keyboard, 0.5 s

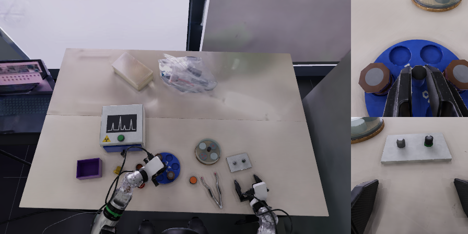R 293 974 186, -25 37 90, 97 5 24, 81. L -41 944 234, 68 56 48, 58 1 -82, 14. Camera 985, 0 90 43, 100 0 0

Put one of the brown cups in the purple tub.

L> f2 s4 q2 x14
